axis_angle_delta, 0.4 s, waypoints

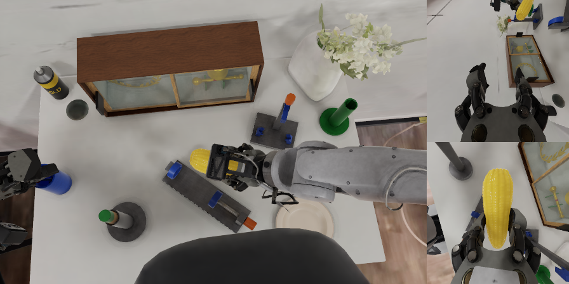R 365 -24 172, 26 66 -70, 96 -28 9, 49. L 368 325 300, 34 -94 0, 0 0 -100, 60. Camera 188 12 975, 28 -3 -96, -9 -100 0

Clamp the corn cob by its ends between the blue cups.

right position: 0.0 8.0 -3.8; rotation: 0.26 0.09 -0.96 20.6; gripper: 0.8
left position: 0.0 0.0 0.0; gripper: 6.0
